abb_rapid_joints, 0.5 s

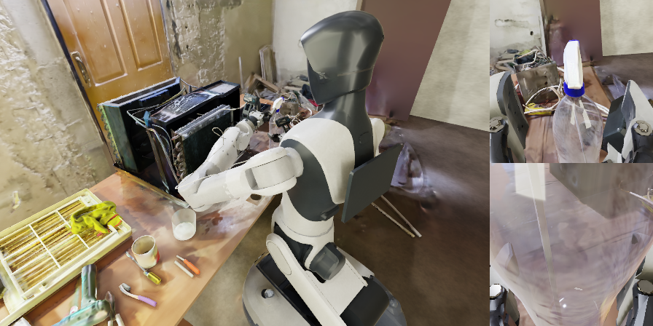R joints -105 -68 65 -134 -101 37 38, 436 -190 114, 99 -13 -10, -13 -99 5, 81. L joints 40 -56 -27 -108 29 -12 6, 406 -100 298, 24 -94 26, -97 -24 0, 79. Camera -408 651 809, 63 -48 -61, -60 -80 0
T_ROB_R: MoveAbsJ [-104.9,-68.0,64.7,-134.4,-100.9,37.1,38.3], vmax, fine, tool0;
T_ROB_R: g_MoveTo 81.3;
T_ROB_L: MoveAbsJ [40.2,-55.9,-27.0,-108.5,28.6,-12.3,6.1], vmax, fine, tool0;
T_ROB_L: g_MoveTo 79.4;

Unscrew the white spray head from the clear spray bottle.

T_ROB_R: MoveAbsJ [-104.9,-68.5,64.9,-134.3,-101.1,36.7,38.4], vmax, fine, tool0;
T_ROB_R: g_MoveTo 40.2;
T_ROB_L: MoveAbsJ [40.3,-56.6,-26.7,-107.7,28.9,-12.4,6.5], vmax, fine, tool0;
T_ROB_L: g_MoveTo 79.1;
